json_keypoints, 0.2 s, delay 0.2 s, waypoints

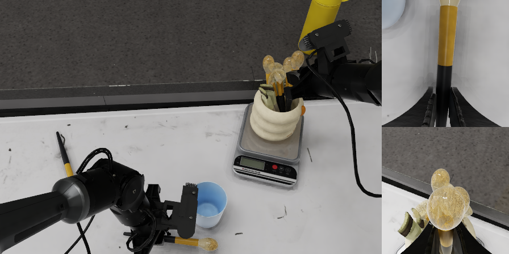R 487 -227 215, 71 34 -61, 44 -90 1, 13. L 245 48 32, -2 -18 -98, -99 14 0, 12. Camera 8 -8 717, 59 -2 -81, -4 -100 0
{"right": {"points": [401.1, -267.6, 288.9, 479.6, -212.0, 215.3, 494.0, -241.8, 215.6]}, "left": {"points": [247.6, 68.8, 150.3, 228.9, 49.9, 32.2, 260.6, 45.4, 32.3]}}

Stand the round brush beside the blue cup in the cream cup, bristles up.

{"right": {"points": [402.4, -262.7, 267.5, 477.8, -206.4, 191.6, 491.5, -232.3, 191.6]}, "left": {"points": [239.2, 64.2, 203.6, 227.2, 35.8, 87.2, 247.1, 33.5, 87.5]}}
